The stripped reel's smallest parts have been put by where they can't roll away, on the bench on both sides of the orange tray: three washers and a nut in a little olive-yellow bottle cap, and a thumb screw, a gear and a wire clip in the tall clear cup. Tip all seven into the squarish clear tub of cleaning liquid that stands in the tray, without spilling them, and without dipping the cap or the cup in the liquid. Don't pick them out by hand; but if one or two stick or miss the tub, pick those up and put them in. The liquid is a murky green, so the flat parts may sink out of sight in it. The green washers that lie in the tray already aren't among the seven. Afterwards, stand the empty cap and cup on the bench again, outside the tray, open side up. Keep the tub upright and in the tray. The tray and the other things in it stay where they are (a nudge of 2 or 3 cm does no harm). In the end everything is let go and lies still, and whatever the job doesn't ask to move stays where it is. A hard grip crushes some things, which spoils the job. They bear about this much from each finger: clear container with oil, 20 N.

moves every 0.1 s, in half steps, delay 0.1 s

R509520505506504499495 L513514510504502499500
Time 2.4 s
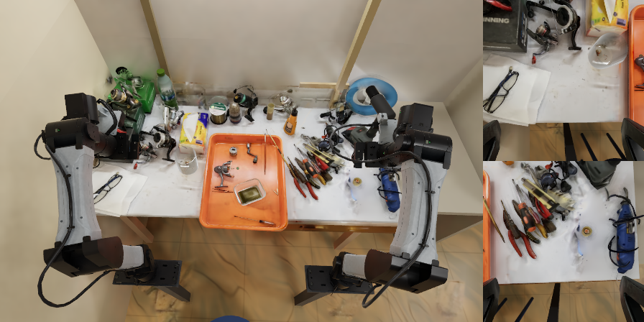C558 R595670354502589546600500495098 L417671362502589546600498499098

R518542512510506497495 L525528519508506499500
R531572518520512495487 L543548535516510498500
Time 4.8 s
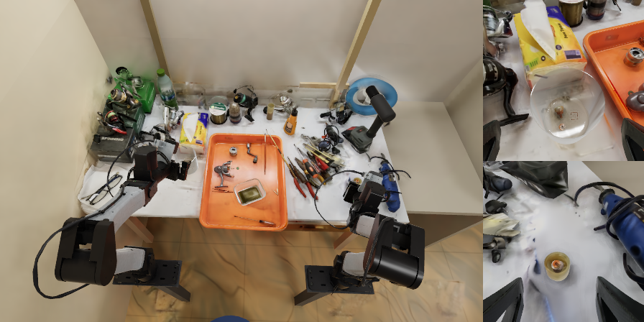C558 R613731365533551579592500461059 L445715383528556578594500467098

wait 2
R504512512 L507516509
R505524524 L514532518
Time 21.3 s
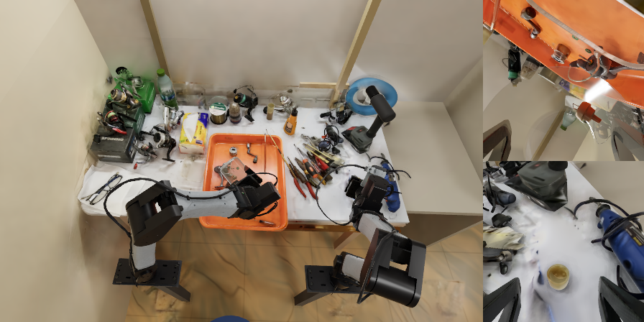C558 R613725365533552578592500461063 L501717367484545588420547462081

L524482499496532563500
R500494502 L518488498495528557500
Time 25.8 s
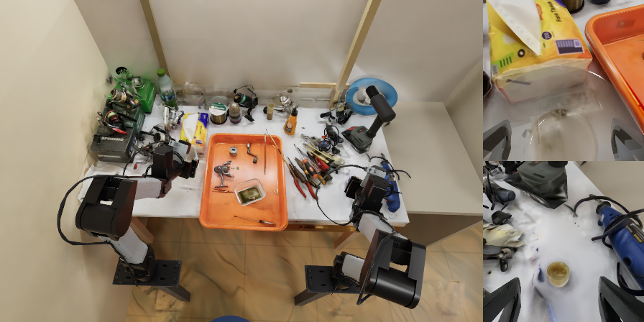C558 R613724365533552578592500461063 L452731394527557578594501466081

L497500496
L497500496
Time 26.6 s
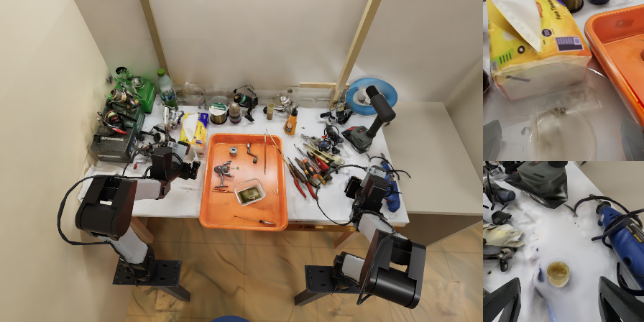C558 R613724365533552578592500461063 L451731393528556578594500466098

L494478487
L488458471
L484440458
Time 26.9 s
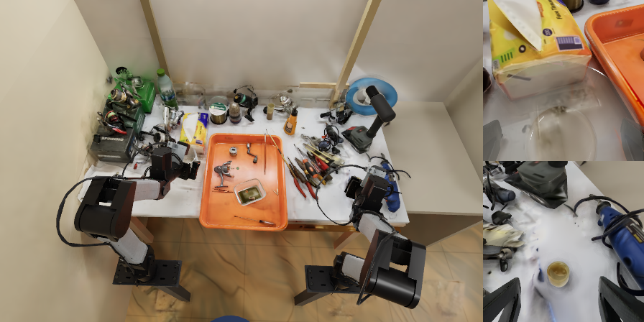C558 R613724365533552578592500461063 L450729391528556578594499466098

L481426446
L480426436
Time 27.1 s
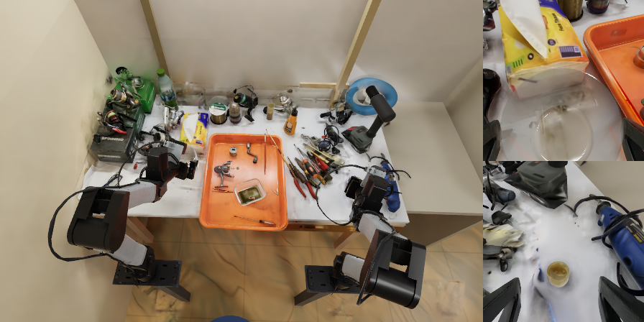C558 R613724365533552578592500461063 L449723389528553580594500467098

L482444436492502503500
L484464440488504504500
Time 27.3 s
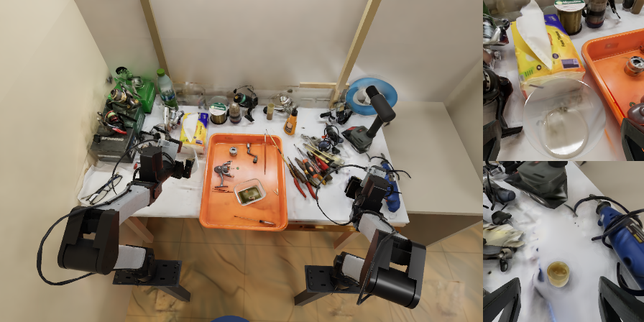C558 R613724365533552578592500461063 L447713385528550582595500468098

L490492457486504504500
L495506474486504504500
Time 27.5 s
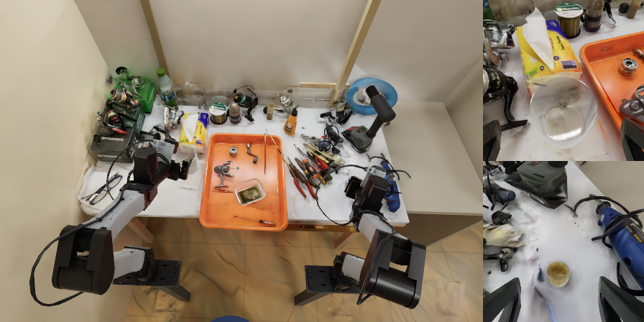C558 R613724365533552578592500461063 L446711381528552581594499467098

L500508488491504505500
L501500494497502504500
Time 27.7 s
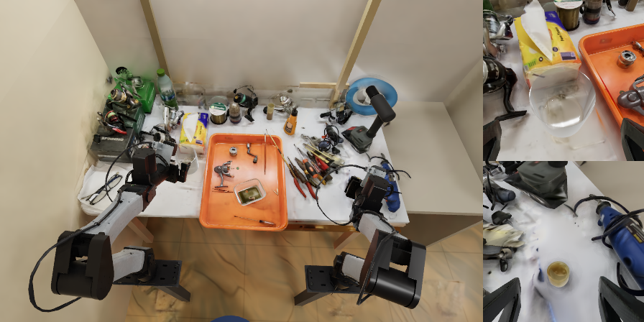C558 R613724365533552578592500461063 L446713379529555578594498467098

L502492500
L502488502
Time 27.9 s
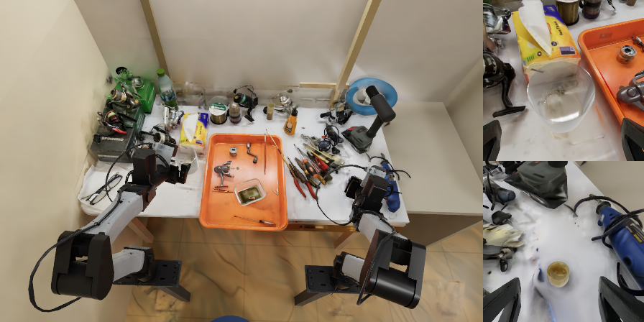C558 R613724365533552578592500461063 L446714379528556578594498467098

L503488504
L501486504
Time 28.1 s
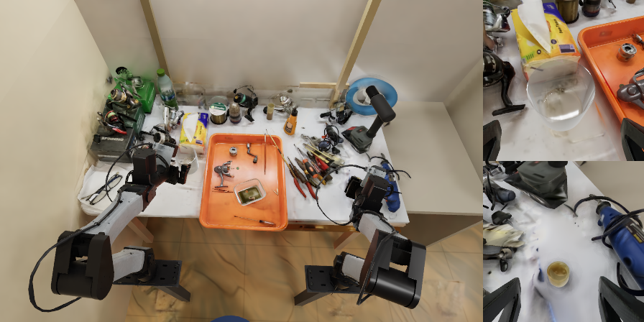C558 R613724365533552578592500461063 L446714379528557577594498466098

L501486504
L499490504
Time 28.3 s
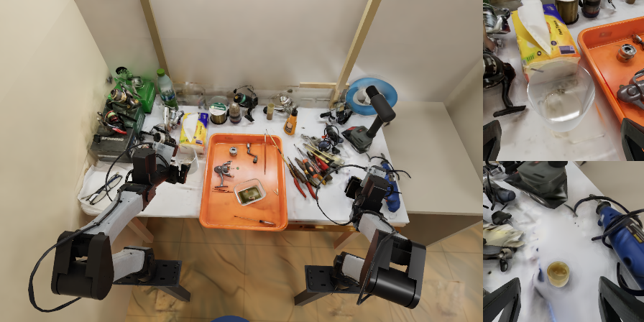C558 R613724365533552578592500461063 L446713379528556578594499466098

L498494502
hold
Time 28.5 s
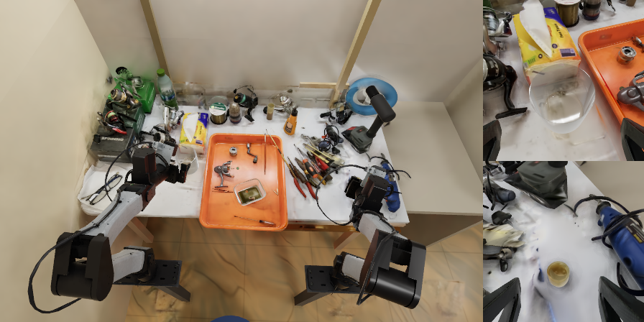C558 R613724365533552578592500461063 L446712379528556578594500466098

hold
hold
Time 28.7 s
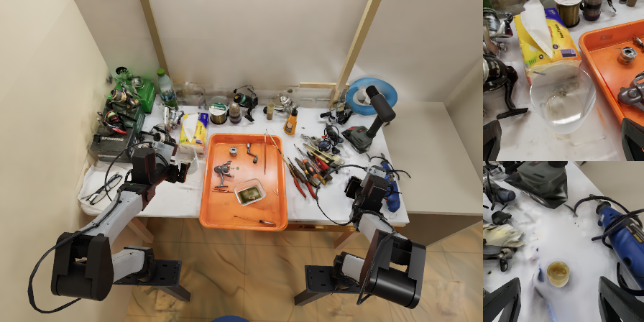C558 R613724365533552578592500461063 L445712379528556578594500467098

hold
hold
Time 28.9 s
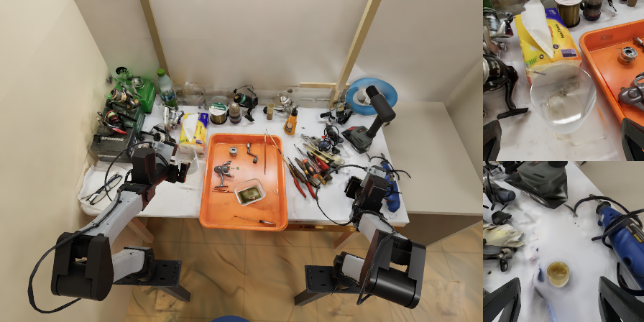C558 R613724365533552578592500461063 L445712379528556578594500467098

hold
hold
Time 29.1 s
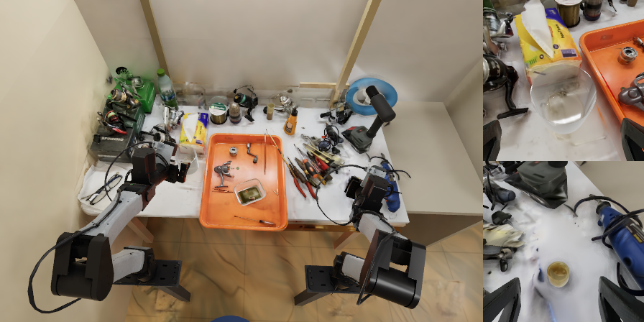C558 R613724365533552578592500461063 L445712379528556578594500467098

hold
hold
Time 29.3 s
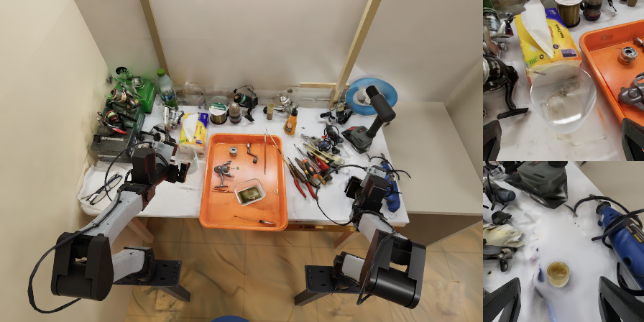C558 R613724365533552578592500461063 L445712379528556578594500467098

hold
hold
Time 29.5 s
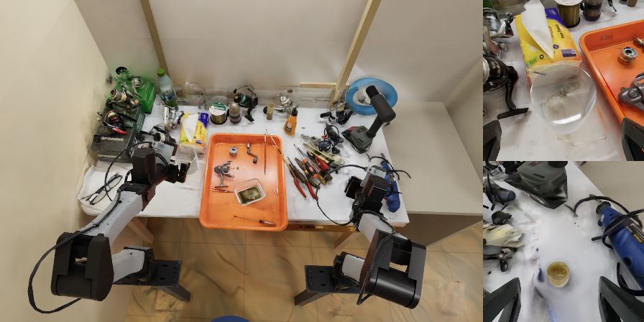C558 R613724365533552578592500461063 L445712379528556578594500467098

hold
hold
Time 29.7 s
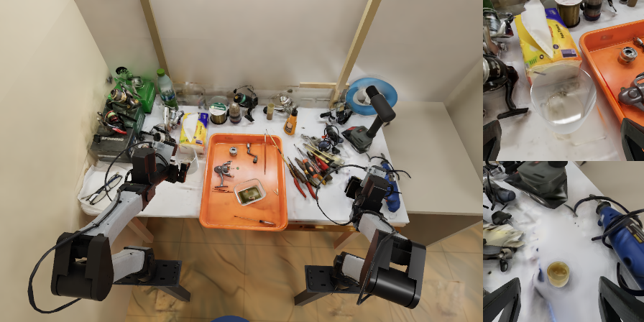C558 R613724365533552578592500461063 L445712379528556578594500467098

done
